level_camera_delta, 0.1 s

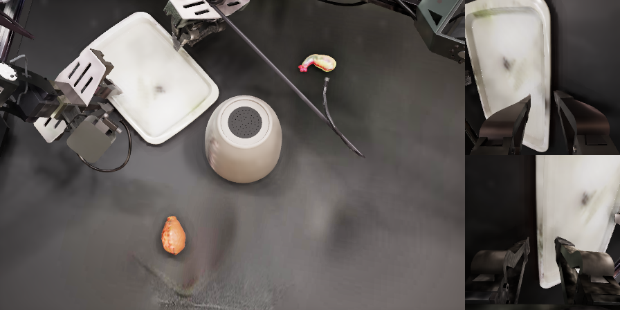R -77 673 408, -51 85 -15, -65 -49 -57, 27. L -192 682 308, 37 87 33, -66 50 -56, 26. Camera 703, 1 96 30, 100 -1 0

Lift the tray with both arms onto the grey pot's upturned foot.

R500511499499500498501 L500500500500500500499
